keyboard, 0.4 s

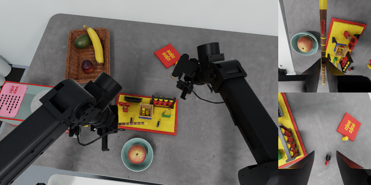R 169 616 320, -27 87 40, 46 -25 85, 43. L -70 558 124, 26 97 1, -5 0 100, 7. Camera 765, 0 92 38, 100 0 0

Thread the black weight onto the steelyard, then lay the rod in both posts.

R> d27 f34 w14 k7 e9 j1 L> x7
